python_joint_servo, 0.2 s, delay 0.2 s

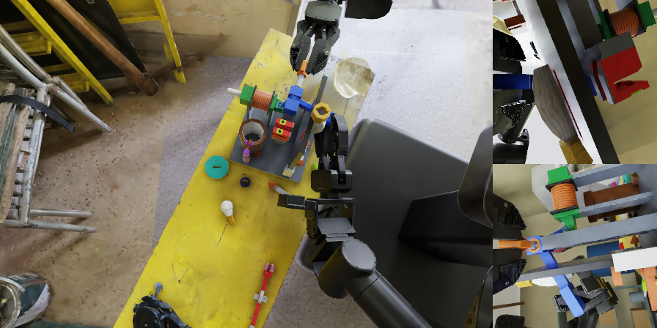R joints -32 -48 69 -68 110 32 -78, 357 -114 200, -9 99 10, -98 -10 17, 10. L joints 24 23 -19 -105 64 24 -43, 253 -40 163, 42 -90 13, -39 -5 92, 18. Camera 314 268 913, 9 -18 -98, -90 -44 0
right.servo_j([-0.562, -0.834, 1.202, -1.192, 1.919, 0.566, -1.361])
right.gripper.move(0.010)
left.servo_j([0.418, 0.400, -0.338, -1.840, 1.116, 0.411, -0.754])
left.gripper.move(0.018)

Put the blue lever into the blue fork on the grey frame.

right.servo_j([-0.575, -0.849, 1.209, -1.219, 1.954, 0.571, -1.334])
right.gripper.move(0.000)
left.gripper.move(0.000)
